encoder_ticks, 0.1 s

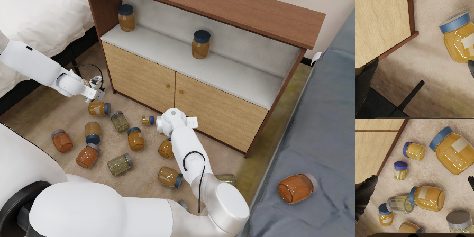R joints -11 48 -45 93 151 12 48, 555 -83 256, 43 31 -85, -66 -54 -53, 101. L joints -34 -44 116 -94 -39 40 -9, 563 371 241, 58 24 -78, -81 5 -59, 100. Camera 6 -415 1171, 53 29 -80, 51 -86 3
1922,2594,1541,3107,3760,2183,2589,101,1660,1546,3373,975,1605,2499,1948,100

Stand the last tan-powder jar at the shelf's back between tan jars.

1880,2595,1587,3081,3807,2177,2624,101,1620,1474,3476,977,1611,2460,1987,101
